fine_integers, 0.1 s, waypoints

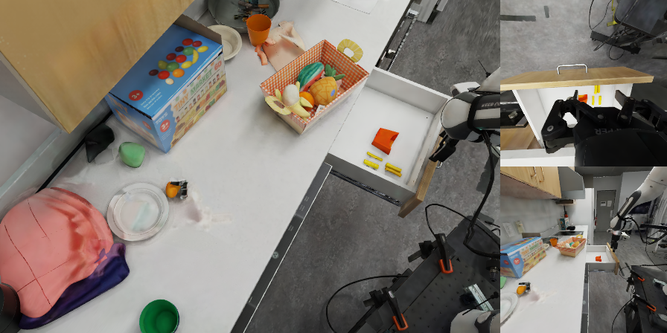R 392 -303 -4, 7 3 -100, -30 95 1, 88. Camera 348 439 906, 34 -29 -89, -65 -76 0
39155,-30342,-428,-4630,30340,366,8804

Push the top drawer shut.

32878,-29182,-1134,-5155,29366,431,8820
